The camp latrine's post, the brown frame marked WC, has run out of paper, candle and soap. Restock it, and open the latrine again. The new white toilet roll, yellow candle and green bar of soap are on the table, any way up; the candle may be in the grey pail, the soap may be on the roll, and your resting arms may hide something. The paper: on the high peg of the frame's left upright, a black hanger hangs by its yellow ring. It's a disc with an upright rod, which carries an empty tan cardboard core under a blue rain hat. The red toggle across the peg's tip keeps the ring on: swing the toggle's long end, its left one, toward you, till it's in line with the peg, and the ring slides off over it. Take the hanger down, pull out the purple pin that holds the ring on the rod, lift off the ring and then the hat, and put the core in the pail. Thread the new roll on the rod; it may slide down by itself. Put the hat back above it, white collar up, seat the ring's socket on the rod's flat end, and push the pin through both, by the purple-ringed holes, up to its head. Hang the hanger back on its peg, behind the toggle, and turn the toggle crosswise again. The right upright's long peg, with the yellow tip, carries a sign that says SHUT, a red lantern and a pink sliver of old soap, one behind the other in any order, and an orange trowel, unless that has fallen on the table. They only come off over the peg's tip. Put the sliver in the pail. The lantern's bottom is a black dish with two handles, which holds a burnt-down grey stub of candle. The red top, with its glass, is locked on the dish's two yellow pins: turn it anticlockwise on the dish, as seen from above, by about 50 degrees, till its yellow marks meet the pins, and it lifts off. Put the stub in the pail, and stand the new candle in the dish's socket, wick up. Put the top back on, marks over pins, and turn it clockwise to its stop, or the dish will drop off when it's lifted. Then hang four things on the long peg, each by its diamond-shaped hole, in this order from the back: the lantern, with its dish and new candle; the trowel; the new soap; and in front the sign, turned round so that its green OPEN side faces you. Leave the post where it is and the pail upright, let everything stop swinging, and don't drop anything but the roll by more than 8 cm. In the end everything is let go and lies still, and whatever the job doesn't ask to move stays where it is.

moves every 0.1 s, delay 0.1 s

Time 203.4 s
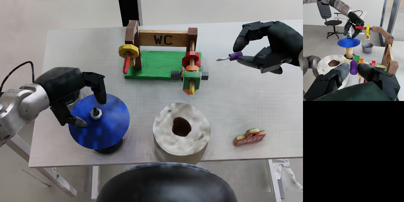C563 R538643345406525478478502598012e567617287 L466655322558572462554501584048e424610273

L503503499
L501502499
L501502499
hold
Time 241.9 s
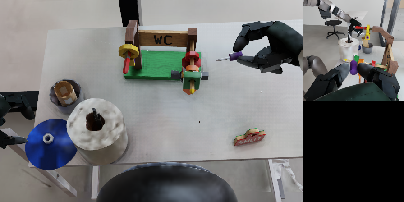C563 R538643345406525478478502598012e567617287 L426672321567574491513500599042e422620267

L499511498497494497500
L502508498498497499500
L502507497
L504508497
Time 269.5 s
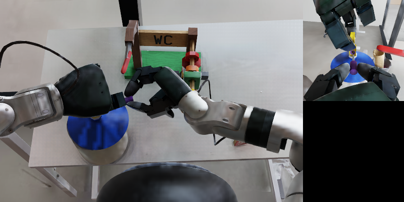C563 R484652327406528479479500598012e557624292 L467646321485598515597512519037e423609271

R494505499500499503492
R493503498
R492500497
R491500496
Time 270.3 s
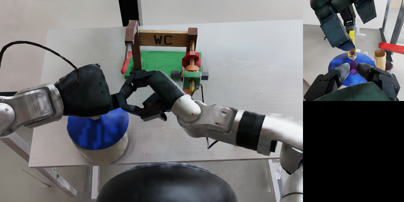C563 R481654326405525479478500598012e554627292 L467646321485598515597512519037e423609271

R497498498
R497498498
R497498498
R498499499
hold
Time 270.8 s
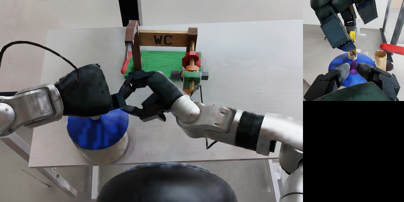C563 R481654326406525479478500598012e554627292 L467646321485598515597512519037e423609271

hold
hold
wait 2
R500501499499499500492
R498501499
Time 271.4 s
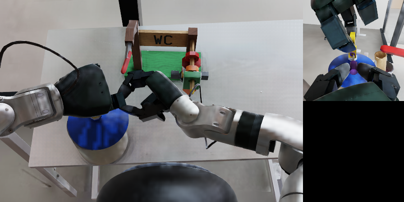C563 R480654326406525478477499597012e554627292 L467646321485598515597512519037e423609271

R496501498
R495501498
R495500499
R495501500
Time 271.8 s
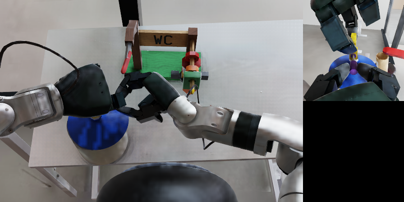C563 R479654325406524477476500597012e553628292 L467646321485598515597512519037e423609271

R495500500
R497500500
hold
hold
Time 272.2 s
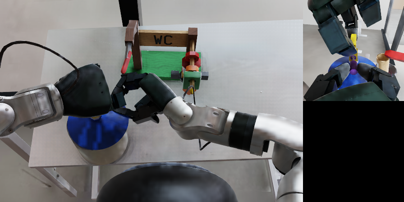C563 R477654325406524477476500597012e552628293 L467646321485598515597512519037e423609271

hold
R496500500
R493500499
R492501498
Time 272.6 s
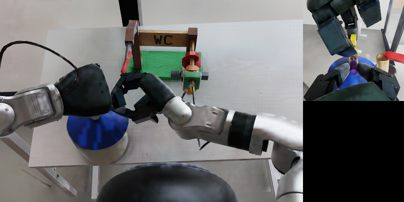C563 R476654325406525477476500597012e551628293 L466646321485598515597512519037e423609271

R492501498
R494501499
R495501499
R495500499
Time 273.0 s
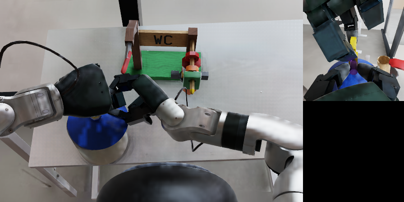C563 R473654324406524477477500597012e549628294 L466646321485598515597512519037e423609271

R495500499
R494500499
R496500499
R498501499 L502500499
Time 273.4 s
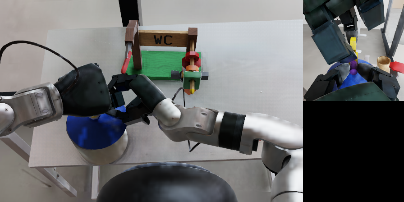C563 R472654324406525478477500597012e548628294 L466646322484598515597513520037e423609271

R499501498 L503500499
L503500499
R499501499 L503500499
R499500498 L502500499
R499501498 L502500499
R499501498 L502500499
L502500499
L502500499
L502500499
L502500499
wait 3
R499500499499500500520
R499500499499500500520
R499500498500499501515 L502496500
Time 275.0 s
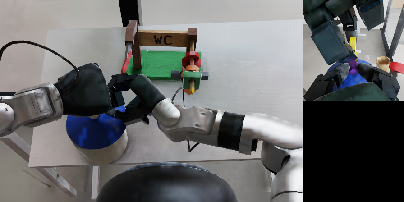C563 R472654324406525478477500597015e547628294 L467646321485598515598512519037e423609271

R500499500501500501510 L496493503
R507499502501500501507 L494489503
R516500504500500500506 L494486504501498501490
R525499504501499498505 L496486505501500501490
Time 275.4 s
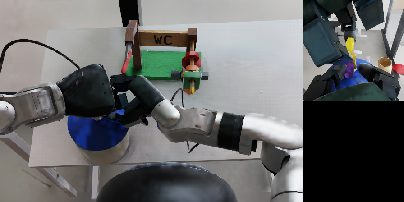C563 R472654323406524477476500597021e548628294 L468644320486598514598512515037e423608271

R530497503502499497505 L498489506501501501490
R529490495504496494500 L501493508501501501490
R527483488506492491500 L504494511502502500490
R528479483508490487500 L508494514502503500490
